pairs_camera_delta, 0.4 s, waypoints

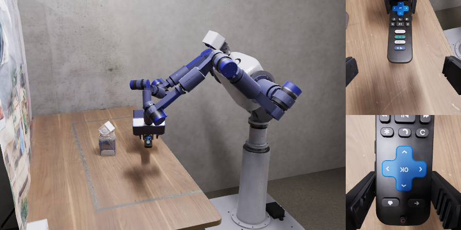R -131 119 1903, 3 100 2, -100 3 -9, 41. L -118 105 1757, -6 50 86, 100 -3 8, 74. Base. Head 0 55. Camera 871, 0 -94 -34

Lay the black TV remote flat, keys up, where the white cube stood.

R: position x=+0 y=+0 z=+0 rotation rx=+0.0 ry=+0.1 rz=-0.1 grip=-41 | L: position x=-2 y=+0 z=+3 rotation rx=+0.1 ry=-0.2 rz=+0.2 grip=-15 | base forward=+0 left=+0 turn_left=+0.0 | head pan=+0.1 tilt=+0.0
